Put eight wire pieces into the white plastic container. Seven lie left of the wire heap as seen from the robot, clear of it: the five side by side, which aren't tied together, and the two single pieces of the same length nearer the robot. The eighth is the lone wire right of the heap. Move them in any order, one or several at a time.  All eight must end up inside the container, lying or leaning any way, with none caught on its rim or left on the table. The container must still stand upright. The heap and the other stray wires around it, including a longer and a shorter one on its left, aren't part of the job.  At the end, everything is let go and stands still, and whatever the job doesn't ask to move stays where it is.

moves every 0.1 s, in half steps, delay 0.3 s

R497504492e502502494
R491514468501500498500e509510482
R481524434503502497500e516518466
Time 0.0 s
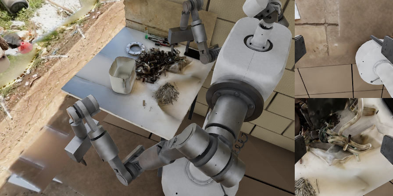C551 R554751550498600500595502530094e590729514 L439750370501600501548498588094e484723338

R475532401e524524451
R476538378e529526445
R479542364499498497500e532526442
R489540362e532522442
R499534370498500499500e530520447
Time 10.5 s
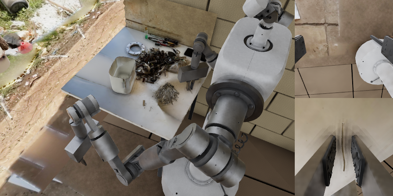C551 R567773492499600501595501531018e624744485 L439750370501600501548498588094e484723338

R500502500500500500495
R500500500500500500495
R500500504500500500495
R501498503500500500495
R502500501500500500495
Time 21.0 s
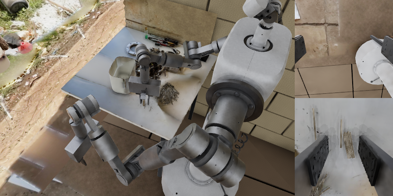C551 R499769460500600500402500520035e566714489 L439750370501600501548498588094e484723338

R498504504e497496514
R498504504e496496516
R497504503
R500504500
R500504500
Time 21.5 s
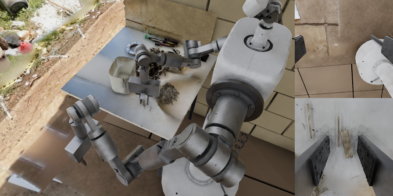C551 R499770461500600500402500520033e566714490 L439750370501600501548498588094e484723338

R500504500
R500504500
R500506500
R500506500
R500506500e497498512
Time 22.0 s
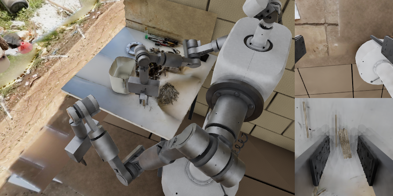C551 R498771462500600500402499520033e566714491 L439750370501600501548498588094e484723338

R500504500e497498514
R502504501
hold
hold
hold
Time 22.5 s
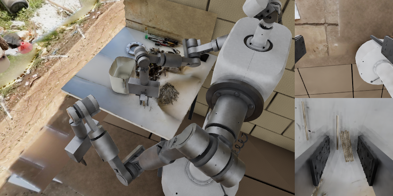C551 R499773462500600500402500520033e566714493 L439750370501600501548498588094e484723338

R500502500
hold
R500504500
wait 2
R500502500
R500502500500502500495
R500502500500502500495
R500502500500500500491
R500500500500500500491
R500500500500500500491
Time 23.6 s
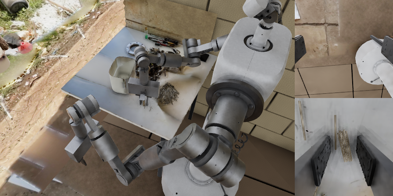C551 R498773462500600500402499520030e566714493 L439750370501600501548498588094e484723338

R500502500500500500491
R500500500500500500491
R500500500500500500492
R500500500500500500494
R500500500500500500495
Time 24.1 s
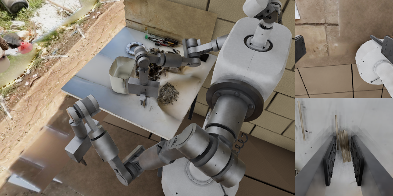C551 R498773462499600500402499520017e566714493 L439750370501600501548498588094e484723338

R500500500500500500495
R500500500500500500495
R500488500500500500506
R500478500
R501476498
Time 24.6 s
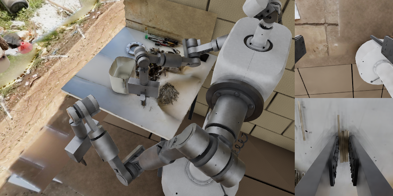C551 R498773462499600500402499520011e566714493 L439750370501600501548498588094e484723338

R500474500
R500484500e494492510
R500496500e496496509
hold
hold
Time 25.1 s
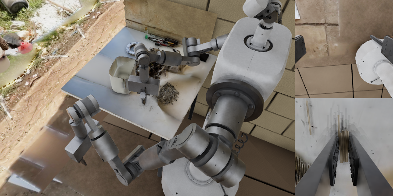C551 R498769462500600500402500521011e565713494 L439750370501600501548498588094e484723338

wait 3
R486476514496506505500e493492517
R451414547490522515500e478468560
R419342582483538526500e462438603
R416296600478540532500e463418623
R439300592478532532500e473418614
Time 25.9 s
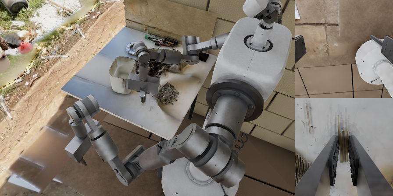C551 R496764464497600498403497525011e563710498 L439750370501600501548498588094e484723338

R468360563487520523500e486442578
R489440526496508509500e494472532
R498490504
hold
hold
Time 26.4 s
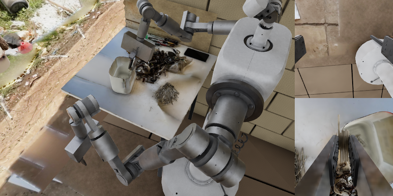C551 R481722483472595487416482552011e556694522 L439750370501600501548498588094e484723338

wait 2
R495504502496506498500e499500497
R480512507491520496500e499500493
R461528512484538491500e495500485
R448546518477552487500e494500478
R446566521473562481500e493502474
R452584524475570477500e494502472
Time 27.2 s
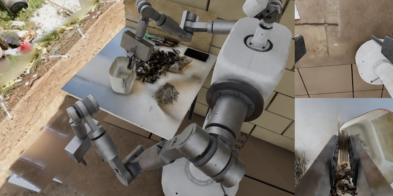C551 R478723484472595485422487561011e556694521 L439750370501600501548498588094e484723338

R463598522477570476500e495502470
R479606515478566474500e497504471
R494608510483560474500e496502473
R505596504488550476500e496500477
R511576500491536479500e497500481
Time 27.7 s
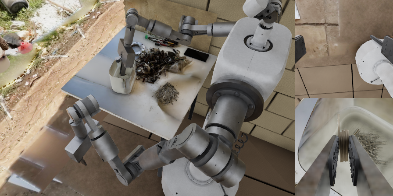C551 R466741490478595479466513593011e555694515 L439750370501600501548498588094e484723338

R510546497494520487500e498500488
R503518497500508496500e502502496
R501504498
hold
hold
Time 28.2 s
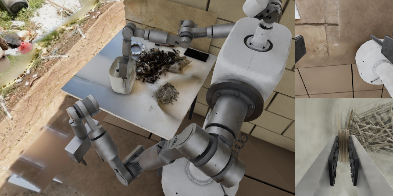C551 R468764491489596476510525596011e554694510 L439750370501600501548498588094e484723338

hold
R500500500500500500514
R500500500500500500510
hold
hold
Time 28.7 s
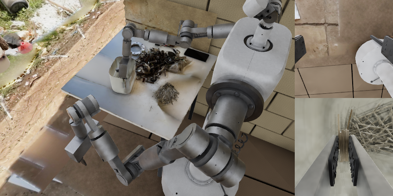C551 R468764491489596476511525596015e554694510 L439750370501600501548498588094e484723338

hold
hold
hold
hold
hold
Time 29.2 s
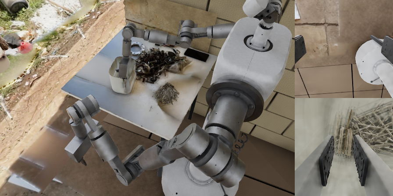C551 R468764491489596476511525596022e554694510 L439750370501600501548498588094e484723338

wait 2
R500488500501494503500e501502503
R496456498503480510500e501500507
R497416497508460516500e502498512
R504388495515446521500e500496515
R516372492520436525500e500494517
R532374491524432525500e501496518
R544384492525434523500e501494518
R550406494525440519500e502496516
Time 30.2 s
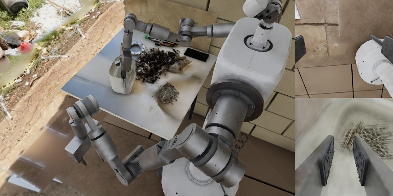C551 R468745489483596479475516595022e554694512 L439750370501600501548498588094e484723338

R544432498523454513500e501496513
R527460498514474508500e499496508
R511486500506490502500e501498503
hold
hold
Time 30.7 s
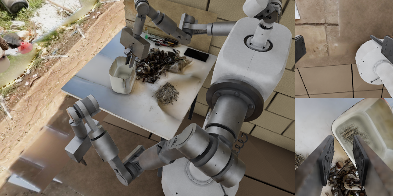C551 R478720488475596488430490570022e554693515 L439750370501600501548498588094e484723338

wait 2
R514536482504494495500e507522483
R548624435512476486500e527570438
R594706379519454473500e557616387
R633726342519442469500e579624357
R639686343515444474500e584602361
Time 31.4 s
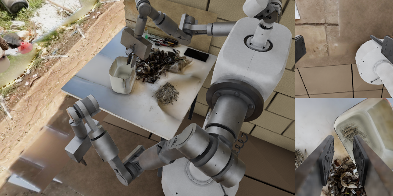C551 R481725485477597491424488564022e556696512 L439750370501600501548498588094e484723338

R601612388509462484500e563562403
R541540452502486494500e525522459
R506508490
hold
hold
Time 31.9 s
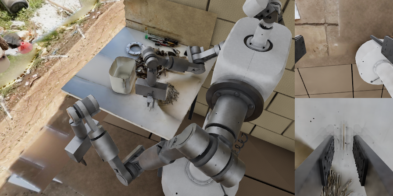C551 R509767453500600499404500527022e571719485 L439750370501600501548498588094e484723338

hold
R499504502500500500493
R498506504500500500493
R498508504
R498506504e494496519
R498506504e491496522
R498504506
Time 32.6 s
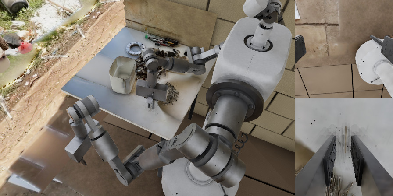C551 R508768453499600499404500527017e572720484 L439750370501600501548498588094e484723338

R498504504
R499504502
R500504500
R500504500e492494519
R500504500e491494522
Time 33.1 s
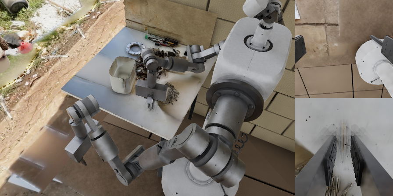C551 R508770454499600500404500527016e572720487 L439750370501600501548498588094e484723338

R498504504
R500506500
R500506500
R500504500
R500504500
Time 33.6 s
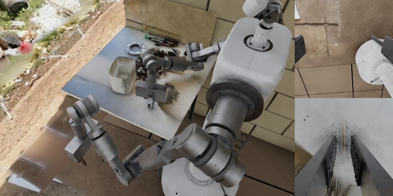C551 R508771454499600500404499527016e571719490 L439750370501600501548498588094e484723338

R500506500e492494514
Re492494514
hold
hold
hold
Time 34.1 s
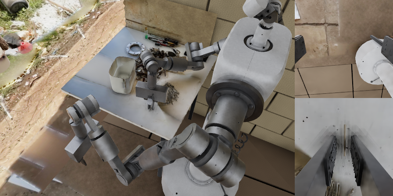C551 R508773454500600499404500527016e571719492 L439750370501600501548498588094e484723338

hold
R500502500
R500504500
hold
R500502500
R498502499
R500502500500502500495e494494510
R500500500500502500495e494494510
R499500502500500500495
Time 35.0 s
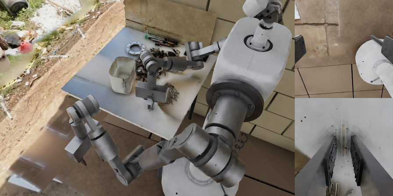C551 R508773454499600499404500527016e570719492 L439750370501600501548498588094e484723338

R500500500500500500495
R500502500500500500495
R501502498500500500495
R500500500500500500495
hold
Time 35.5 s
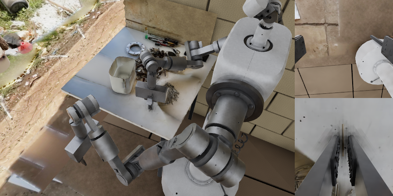C551 R508773454499600499404500527007e570718494 L439750370501600501548498588094e484723338

hold
hold
R500490500500500500508
R500478500
R500474500
R500472500
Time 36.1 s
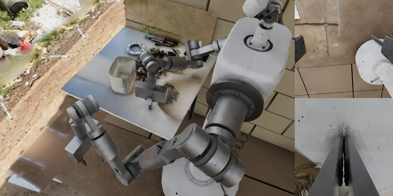C551 R508773454499600500404499527000e570718494 L439750370501600501548498588094e484723338

R498484499
R498496499
hold
hold
R477480519499510502500e487486512
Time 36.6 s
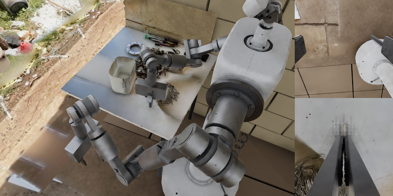C551 R508768455499600500404499528001e568716495 L439750370501600501548498588094e484723338

R424424564494532510500e463456543
R373354612485556520500e441420577
R356308638479566526500e436396595
R376302625478558528500e448396587
R423356583484538519500e468426558
R469438535493514508500e488466525
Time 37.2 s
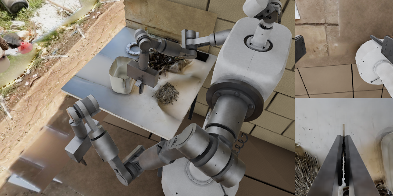C551 R490748470489599494416494554001e560706503 L439750370501600501548498588094e484723338

R493488508
hold
hold
hold
R496508500498506499500e501502498
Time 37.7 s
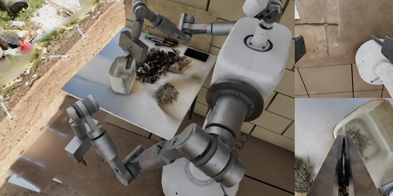C551 R476724485476596488432492573001e553692515 L439750370501600501548498588094e484723338

R483526504491520494500e502502496
R470552510483536489500e500504494
R464576514478552485500e501506492
R465596516478562480500e502506490
R471610518479564478500e501506487
R484612517480560479500e501506487
R496606516483554478500e502506490
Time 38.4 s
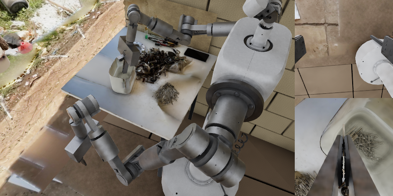C551 R470737487480596482458508591001e554693514 L439750370501600501548498588094e484723338

R502586512488542482500e499502491
R502552505494526489500e500502494
R502520501497510497500e501502498
hold
hold
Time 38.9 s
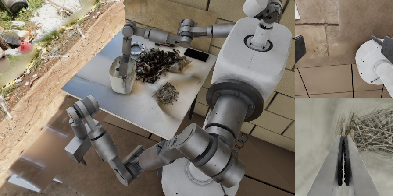C551 R467763491488596476508525596001e554694511 L439750370501600501548498588094e484723338

hold
hold
R500500500500500500535
R500500500500500500535
R500500500500500500518
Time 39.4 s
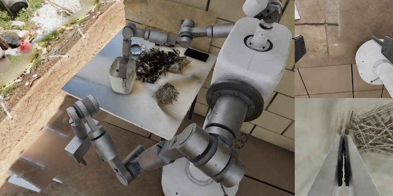C551 R467764491488596476510526596001e554695511 L439750370501600501548498588094e484723338

hold
hold
hold
hold
hold
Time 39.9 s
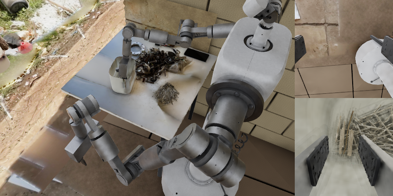C551 R467764491488596476510526596036e554694510 L439750370501600501548498588094e484723338

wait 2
R500482500502498501500e497496497
R503434499502494501500e492486493
R509384506502494501500e487476488
R518354520e484470485
R529356535499502502500e486470486
R534380538496506498500e489476489
R527426528497506497500e492482493
R513472512e497494497
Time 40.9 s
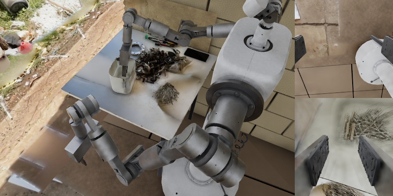C551 R470739494488596476508525597036e552690508 L439750370501600501548498588094e484723338

R504496502
hold
hold
hold
hold
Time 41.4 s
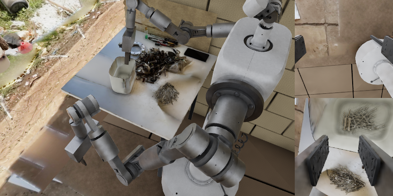C551 R474726499488596475511526596036e550686507 L439750370501600501548498588094e484723338

hold
hold
hold
hold
hold
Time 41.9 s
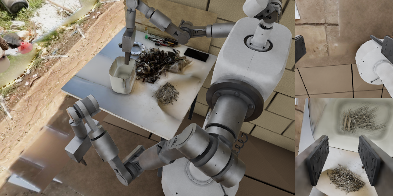C551 R474726499488596475511526596036e550686507 L439750370501600501548498588094e484723338

hold
hold
hold
hold
hold
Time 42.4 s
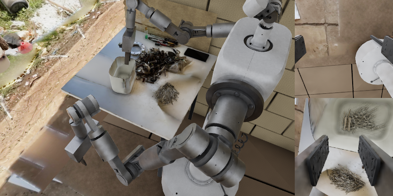C551 R474726499488596475511526596036e550686507 L439750370501600501548498588094e484723338

done
